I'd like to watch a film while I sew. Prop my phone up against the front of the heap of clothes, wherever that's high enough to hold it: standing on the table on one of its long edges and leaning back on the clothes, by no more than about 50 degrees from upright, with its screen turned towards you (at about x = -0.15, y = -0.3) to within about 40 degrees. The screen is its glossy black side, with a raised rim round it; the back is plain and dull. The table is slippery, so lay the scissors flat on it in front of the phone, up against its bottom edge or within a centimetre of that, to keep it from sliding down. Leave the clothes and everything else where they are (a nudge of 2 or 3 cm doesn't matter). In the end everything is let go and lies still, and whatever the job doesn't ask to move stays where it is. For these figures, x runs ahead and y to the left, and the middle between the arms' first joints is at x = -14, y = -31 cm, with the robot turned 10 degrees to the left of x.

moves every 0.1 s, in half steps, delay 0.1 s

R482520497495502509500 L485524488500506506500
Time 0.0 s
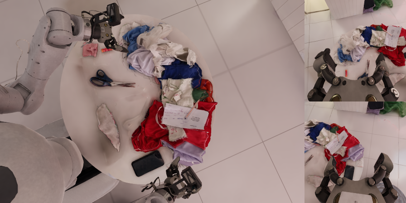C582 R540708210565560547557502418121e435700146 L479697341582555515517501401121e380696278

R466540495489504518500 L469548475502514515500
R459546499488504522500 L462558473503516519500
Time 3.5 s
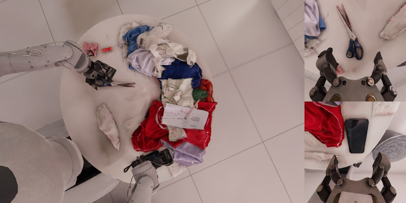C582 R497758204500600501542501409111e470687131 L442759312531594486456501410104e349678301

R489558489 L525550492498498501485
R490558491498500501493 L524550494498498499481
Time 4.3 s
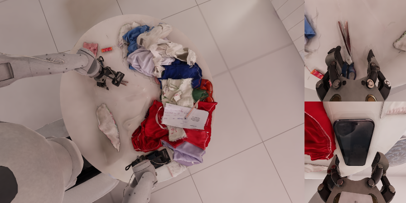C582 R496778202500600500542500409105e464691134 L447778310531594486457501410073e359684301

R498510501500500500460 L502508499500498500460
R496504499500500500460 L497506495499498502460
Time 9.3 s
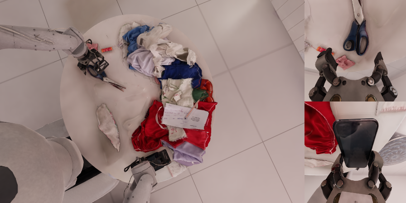C582 R495770202500600500542500409081e466689131 L424770333510599491434500425113e356663322

L505536495516500517500
L509532496511500511500
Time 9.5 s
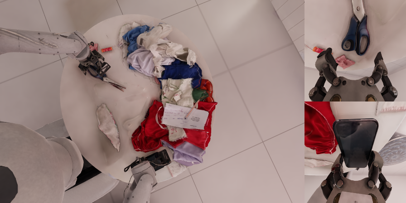C582 R495770202500600500542500409081e466689131 L425774332503600498434500425113e358666320

L504520499506500508500e522510502
L505518497e517502507
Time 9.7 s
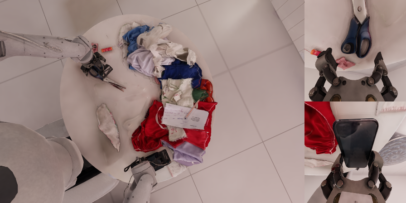C582 R495770202500600500542500409081e466689131 L425776331500600500434500425113e361668320

L501518504
L499514504
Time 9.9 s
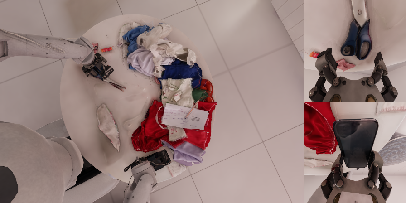C582 R495770202500600500542500409081e466689131 L425778332500600500434500425113e362669320

L502510499
L502510499
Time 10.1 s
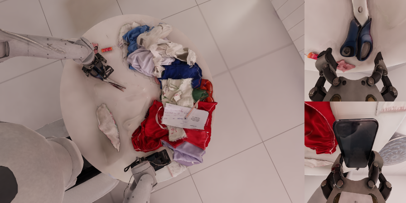C582 R495770202500600500542500409081e466689131 L425779332500600500434500425113e363669320

L501506498500500500460
L501502498500500500460e503494505
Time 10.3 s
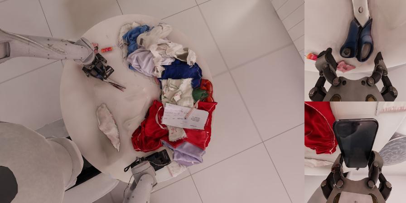C582 R495770202500600500542500409081e466689131 L425780332500600500434500425102e363670320

L502500501501500498460
L502500501501500498460
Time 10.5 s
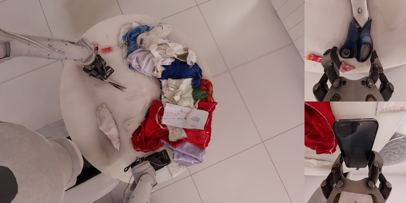C582 R495770202500600500542500409081e466689131 L425780332500600500434500425091e363669320

L500500500500500500460
L500500500500500500460
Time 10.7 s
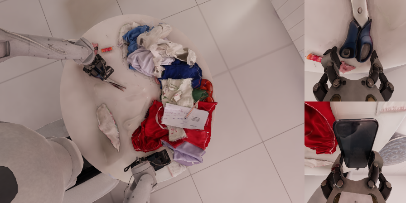C582 R495770202500600500542500409081e466689131 L425780332500600500434500425091e363669320

L500494500
L500490500
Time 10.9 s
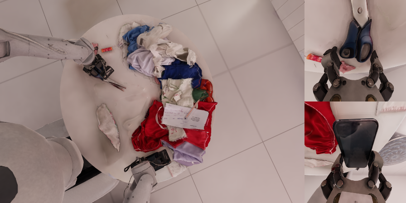C582 R495770202500600500542500409081e466689131 L425779332500600500434500425091e363669320

L500486500
L499486502
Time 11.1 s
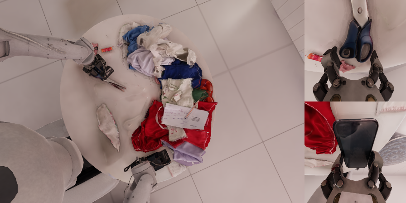C582 R495770202500600500542500409081e466689131 L425778332500600500434500425091e363668321

L501490502
L501496502
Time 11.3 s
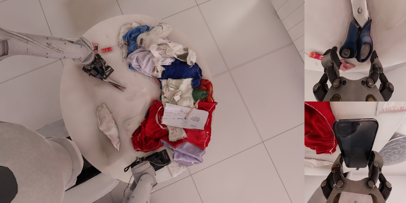C582 R495770202500600500542500409081e466689131 L425777332500600500434500425091e362668321

hold
hold
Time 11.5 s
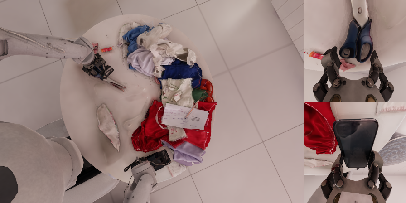C582 R495770202500600500542500409081e466689131 L425777332500600500434500425091e363668321

L528494489500490500490
L555490480500480500490
L566488476499482496490
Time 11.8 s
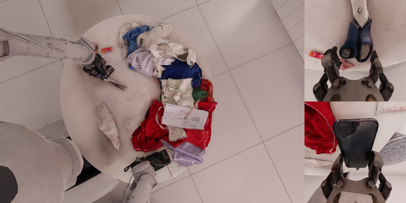C582 R495770202500600500542500409081e466689131 L429777330499600500439500421091e364670320

L565490480501482498490
L568492479500478500490
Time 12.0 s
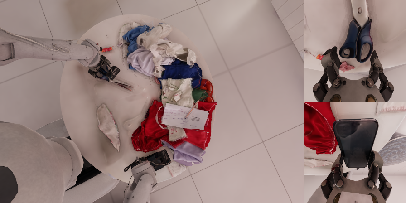C582 R495770202500600500542500409081e466689131 L434776328499600501444500417091e368673318

L566492476499482498490
L563496480499482498490
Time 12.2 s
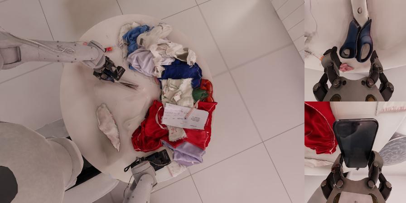C582 R495770202500600500542500409081e466689131 L441775325499600500450500413091e372676316

L566500478501480498490
L562500477501484498490
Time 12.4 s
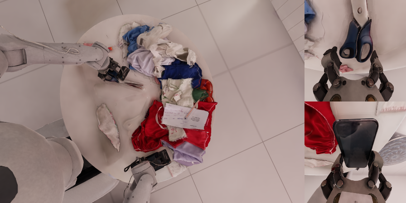C582 R495770202500600500542500409081e466689131 L447775324499600501456500410091e376679314

L553502481499488498490
L543504485500488500490
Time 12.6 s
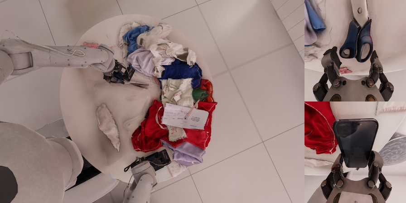C582 R495770202500600500542500409081e466689131 L452775322500600501460500408091e380681312

L539504486500490500490
L535504487501492498490
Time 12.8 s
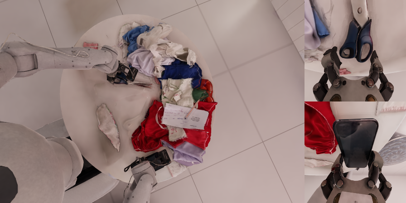C582 R495770202500600500542500409081e466689131 L456776320500600500464500407091e383683311

L527502493500492500490
L518502494
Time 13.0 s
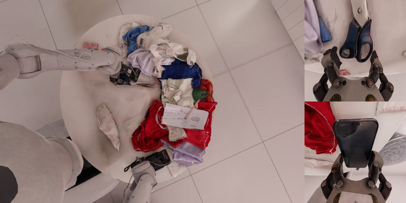C582 R495770202500600500542500409081e466689131 L458776319500600501467501406091e386683310

L514506495
L509510496
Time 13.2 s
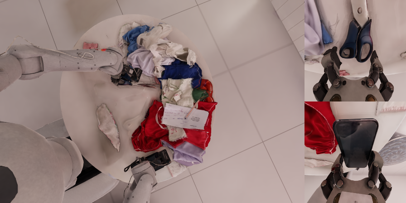C582 R495770202500600500542500409081e466689131 L459777319499600501467500406091e387684309

L509512496501498498490
L509510498
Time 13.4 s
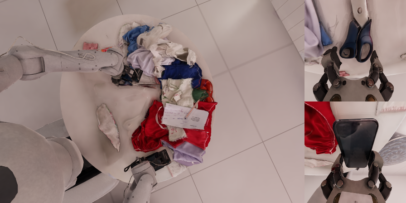C582 R495770202500600500542500409081e466689131 L460778319500600501468501405091e388684309

L505510497
L502510499e509496505
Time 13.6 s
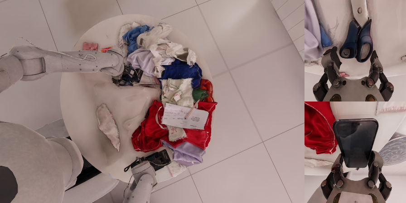C582 R495770202500600500542500409081e466689131 L460779319500600501468501405091e389684308

L502506499498500499517e507494506
L501502502500500500517
